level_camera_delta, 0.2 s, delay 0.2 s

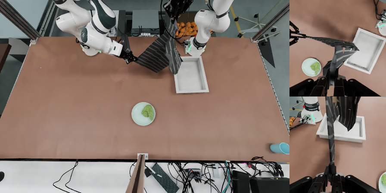R -69 732 531, 66 74 13, 20 0 -98, 12. L 138 437 534, 1 100 0, 92 -1 38, 12. Camera 1055, -1 95 33, 100 1 0

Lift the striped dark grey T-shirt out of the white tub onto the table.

R473486533500502511488 L493509531500483499488
